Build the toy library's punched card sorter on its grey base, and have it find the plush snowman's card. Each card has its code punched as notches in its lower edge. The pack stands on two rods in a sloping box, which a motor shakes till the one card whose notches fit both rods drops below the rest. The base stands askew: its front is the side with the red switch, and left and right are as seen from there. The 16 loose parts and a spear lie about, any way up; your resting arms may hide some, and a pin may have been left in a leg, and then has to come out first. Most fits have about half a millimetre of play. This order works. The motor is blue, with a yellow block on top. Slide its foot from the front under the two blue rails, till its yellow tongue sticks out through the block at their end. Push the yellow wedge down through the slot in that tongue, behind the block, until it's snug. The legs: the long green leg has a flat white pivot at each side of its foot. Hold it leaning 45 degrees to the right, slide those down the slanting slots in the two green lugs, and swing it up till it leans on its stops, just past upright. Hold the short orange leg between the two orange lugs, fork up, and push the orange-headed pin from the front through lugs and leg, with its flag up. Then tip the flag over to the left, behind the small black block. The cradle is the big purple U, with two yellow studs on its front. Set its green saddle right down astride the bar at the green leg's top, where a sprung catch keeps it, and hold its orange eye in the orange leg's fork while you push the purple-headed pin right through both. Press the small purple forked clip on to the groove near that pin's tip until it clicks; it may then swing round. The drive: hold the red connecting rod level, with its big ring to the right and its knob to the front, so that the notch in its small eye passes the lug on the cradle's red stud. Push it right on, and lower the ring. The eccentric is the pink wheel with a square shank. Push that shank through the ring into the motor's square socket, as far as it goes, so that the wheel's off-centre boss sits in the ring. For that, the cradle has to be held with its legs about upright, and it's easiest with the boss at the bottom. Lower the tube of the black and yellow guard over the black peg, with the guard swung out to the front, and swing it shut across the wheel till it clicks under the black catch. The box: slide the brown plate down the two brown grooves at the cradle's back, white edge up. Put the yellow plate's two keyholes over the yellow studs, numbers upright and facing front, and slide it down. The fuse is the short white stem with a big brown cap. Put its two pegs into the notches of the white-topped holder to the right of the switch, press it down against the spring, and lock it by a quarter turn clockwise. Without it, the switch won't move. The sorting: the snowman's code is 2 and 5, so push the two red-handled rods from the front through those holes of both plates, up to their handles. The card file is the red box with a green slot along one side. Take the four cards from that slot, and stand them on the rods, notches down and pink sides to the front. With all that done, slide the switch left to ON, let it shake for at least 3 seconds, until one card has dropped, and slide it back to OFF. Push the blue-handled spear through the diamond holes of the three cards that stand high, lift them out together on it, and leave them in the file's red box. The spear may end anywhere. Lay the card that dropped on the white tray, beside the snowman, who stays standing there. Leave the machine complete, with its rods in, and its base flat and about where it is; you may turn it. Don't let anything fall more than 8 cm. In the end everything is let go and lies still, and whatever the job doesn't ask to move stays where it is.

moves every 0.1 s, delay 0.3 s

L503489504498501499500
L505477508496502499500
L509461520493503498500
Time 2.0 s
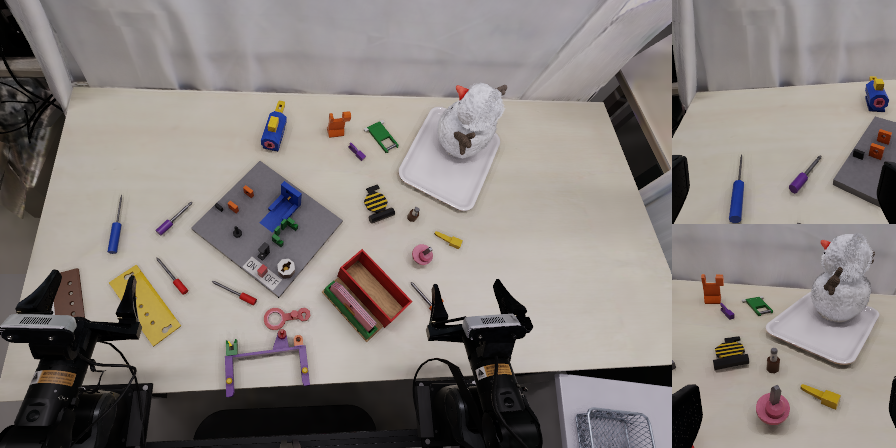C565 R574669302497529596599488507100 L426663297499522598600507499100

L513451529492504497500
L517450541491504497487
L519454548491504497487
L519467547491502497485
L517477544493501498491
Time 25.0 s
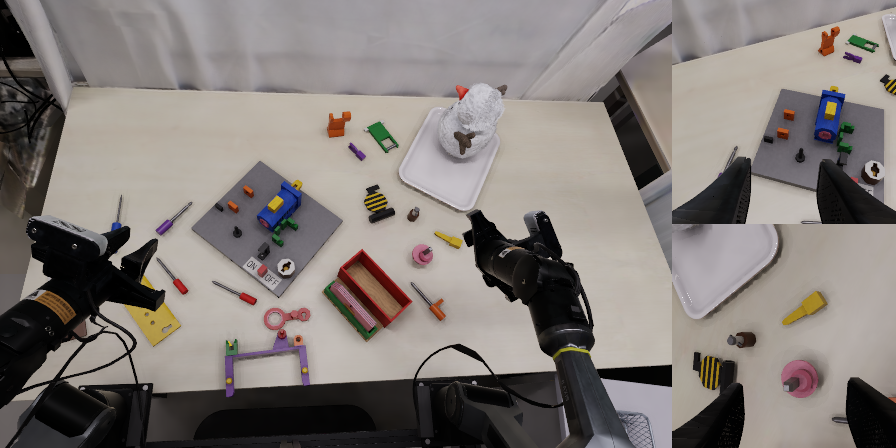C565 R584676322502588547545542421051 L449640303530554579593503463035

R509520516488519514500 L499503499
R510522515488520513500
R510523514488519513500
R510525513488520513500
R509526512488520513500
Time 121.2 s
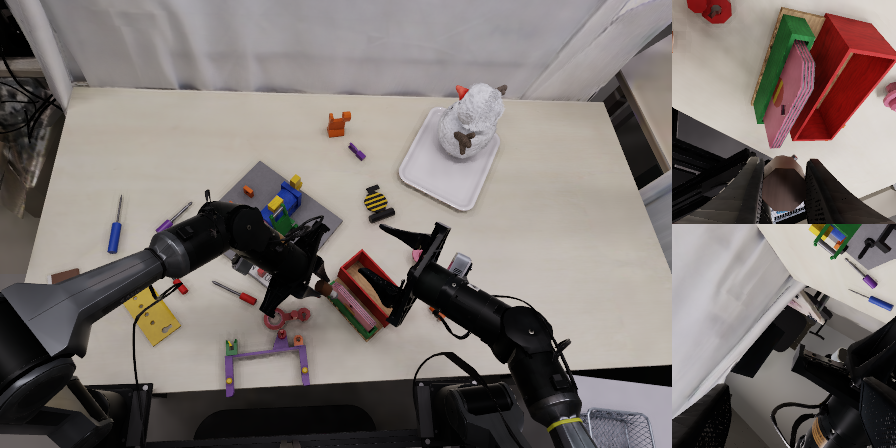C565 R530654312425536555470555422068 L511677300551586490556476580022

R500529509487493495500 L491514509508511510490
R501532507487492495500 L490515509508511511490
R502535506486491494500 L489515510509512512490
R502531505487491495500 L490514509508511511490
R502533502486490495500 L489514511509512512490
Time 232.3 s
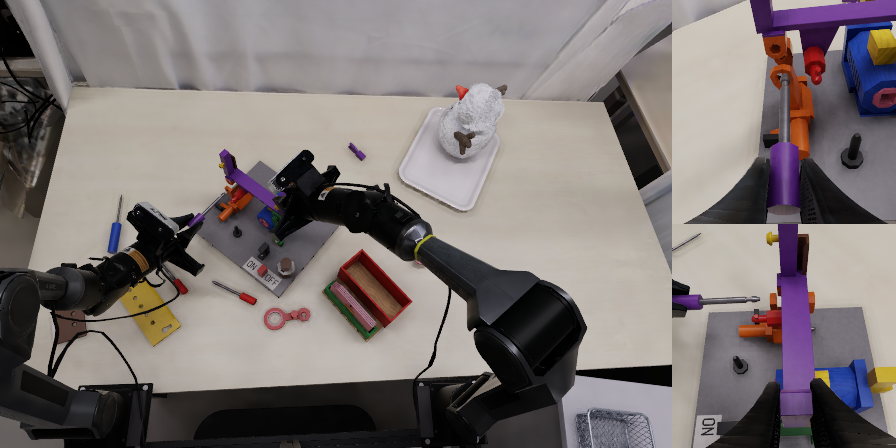C565 R492674340445572543560499580015 L452694335545549575580515442016

L499502500
hold
hold
hold
hold
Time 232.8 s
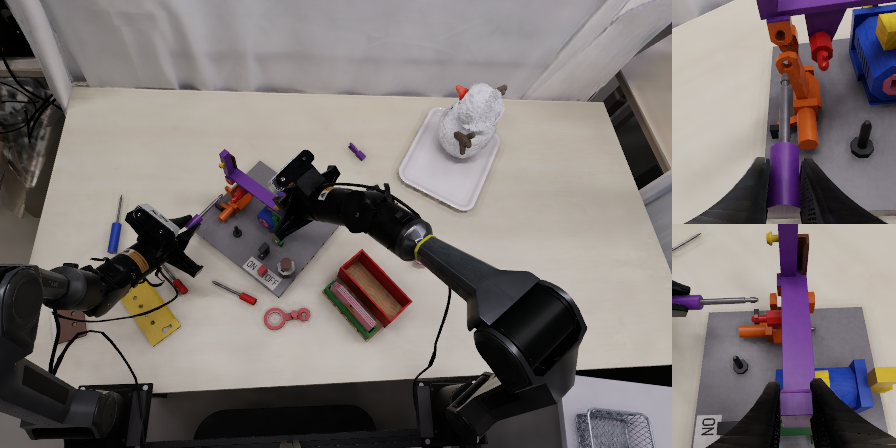C565 R492674340445572543560499580015 L451695336543549575580518443016

hold
hold
hold
R499500500499499499490
R498500500498499498490
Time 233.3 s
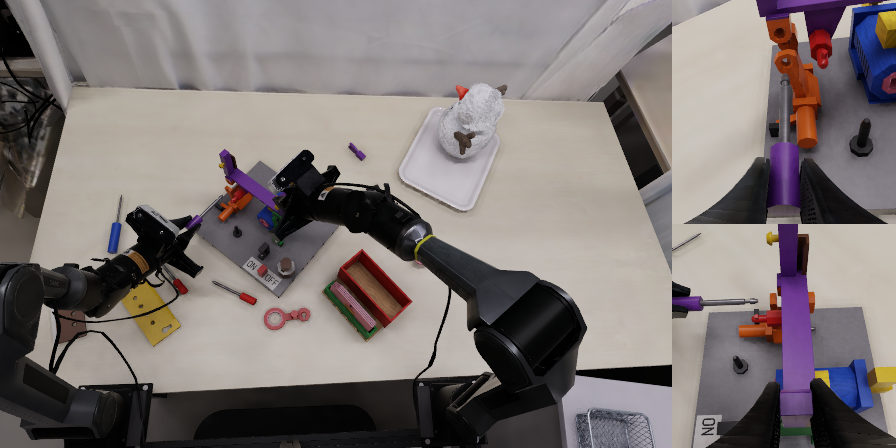C565 R492674340445572543560499580015 L451696335543549576580517443016

R497499500498499497490
R496500501498499497490
R495500502498500496490
R494500503498500496490
R494500504497500495490
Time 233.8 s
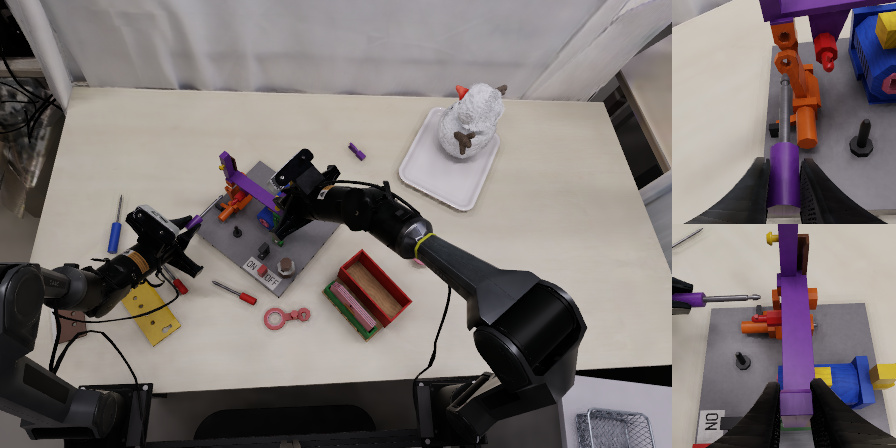C565 R492673340447575540560500580015 L451696335543549576580517443016

R493500505497499494490
R492500505496499494490
R492500505496499493490
R494500504498500495490
R495500502
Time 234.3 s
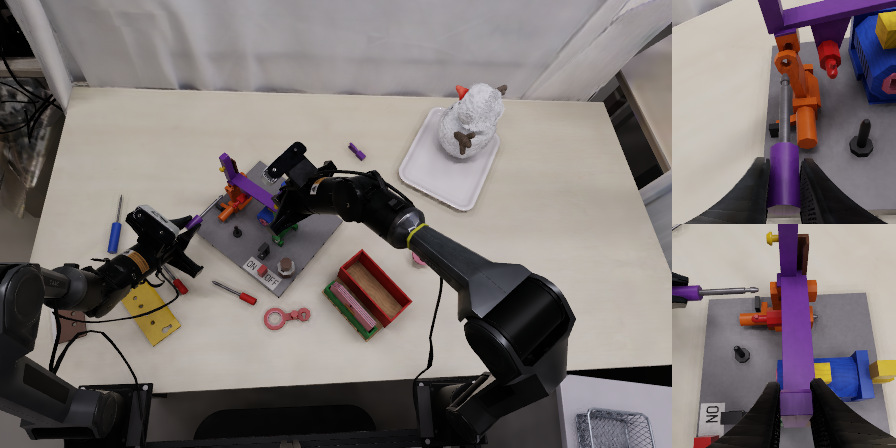C565 R491674341452580536560500580015 L451696335543549576580517443016

R496500502
R495500502
R495500502
R495500502
R497500502
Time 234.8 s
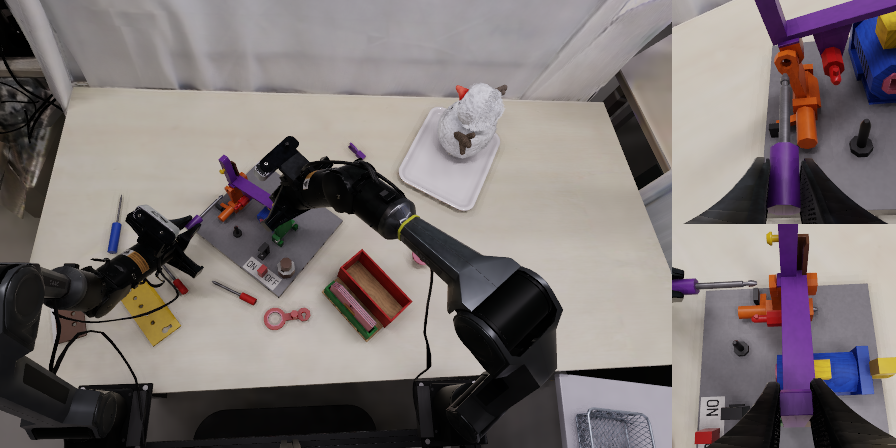C565 R490674341455583533560500580015 L451696335543549576580517443016

R497500501
R498500501
hold
hold
hold
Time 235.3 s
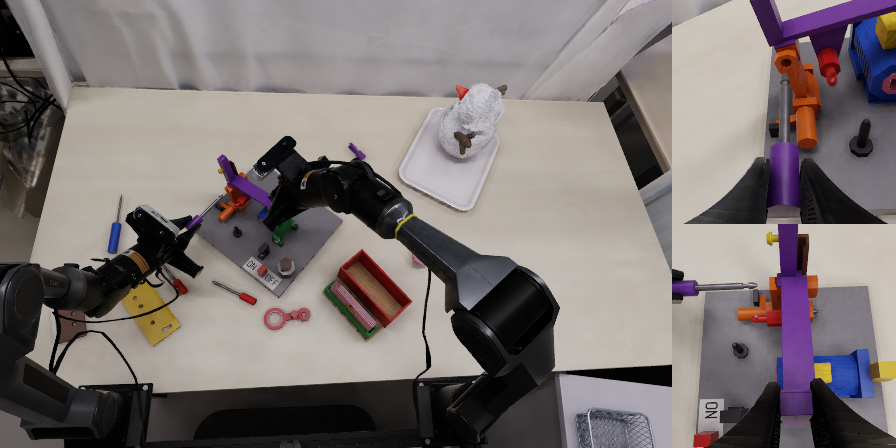C565 R489674342455583534560499580015 L451696335543549576580517443016

hold
L503500502
L505501503500501499490
L506501505
L506499507
L505497507
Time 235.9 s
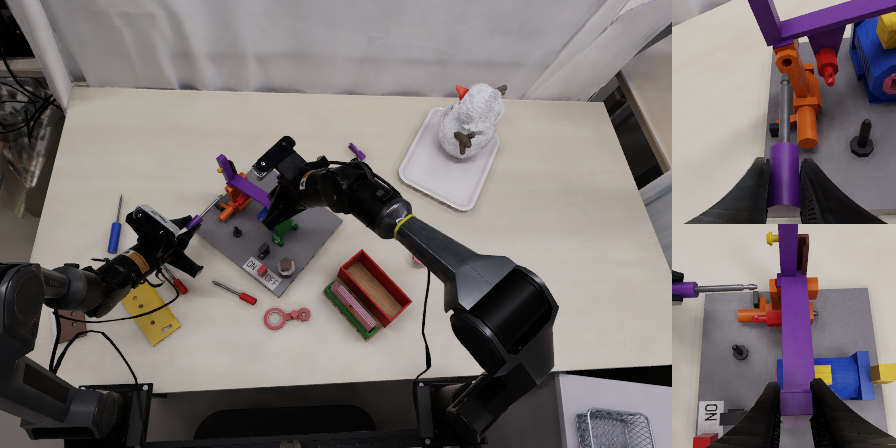C565 R489674342455583534560499580015 L451697335543550575580516443016

L503497505
L502498504
L501499503
L501499503
L501498503
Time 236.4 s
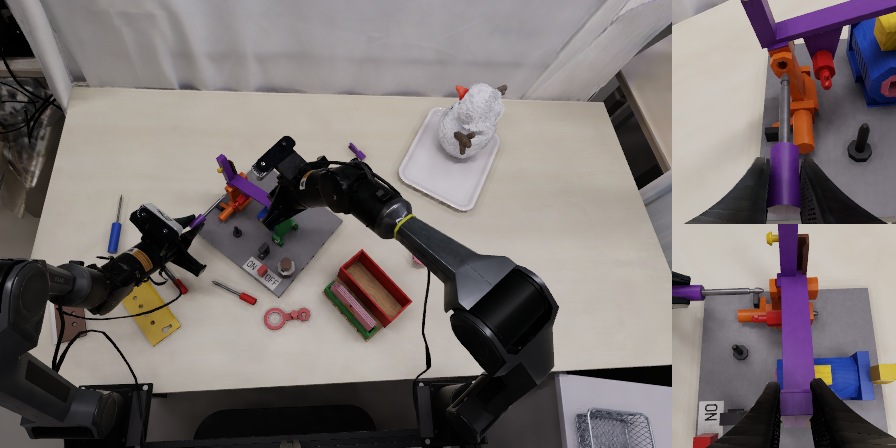C565 R489674342455583534560499580015 L452697336544549575580517442016

L501498503
L501499502
hold
hold
hold
hold
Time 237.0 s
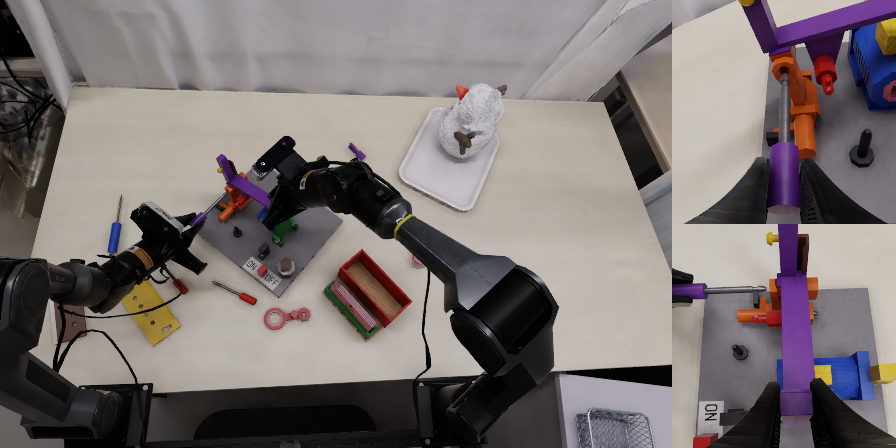C565 R489674342455583534560499580015 L453696337544549575580517442016

L500500501501500500490
L501500502
L502500503
L503499504
L503498504
L503498503
L503499503
L503500503
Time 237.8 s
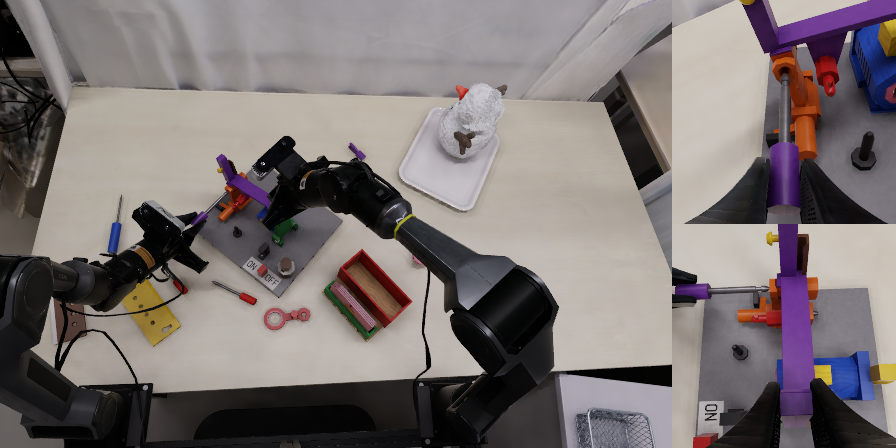C565 R489674342455583534560499580015 L453697338544548576580516443016

L502500503
hold
hold
hold
hold
